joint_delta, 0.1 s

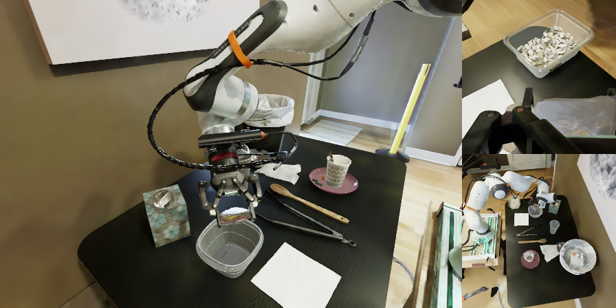R joints 24 37 -8 -97 43 91 33, 445 318 208, -66 46 -60, 57 82 -1, 72. Camera 208 586 566, 60 -65 -47, -75 -67 -3

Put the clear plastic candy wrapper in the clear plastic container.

R498560507524510529472478
